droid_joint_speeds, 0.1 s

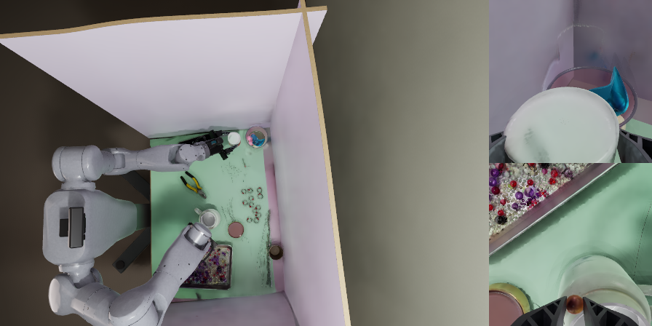R joints 36 -81 -61 -106 -41 -39 6, 350 -82 151, -3 -2 -100, -75 66 0, 9. L joints 96 -81 -91 -106 -26 36 34, 491 328 114, 78 38 -50, 44 -90 1, 57. Camera 536 47 1418, 0 13 -99, 100 -5 -1

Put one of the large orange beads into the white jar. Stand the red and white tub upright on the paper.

[-0.31, -0.28, 0.07, 0.26, 0.06, 0.24, 0.14, 1.00, 0.20, 0.02, 0.04, 0.13, 0.04, -0.34, -0.10, 0.80]
